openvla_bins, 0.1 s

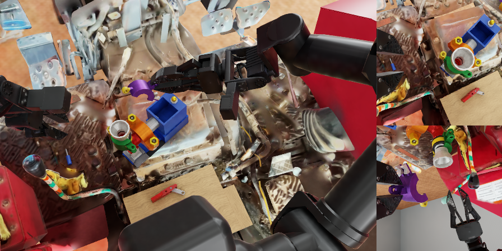R -75 -105 891, -95 10 31, -31 -56 -77, 16. L -313 4 896, 23 27 94, -3 96 -27, 28. Camera 1167, 0 -44 -90

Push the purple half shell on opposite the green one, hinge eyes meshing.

126 128 131 114 131 129 0 128 128 128 128 128 128 70
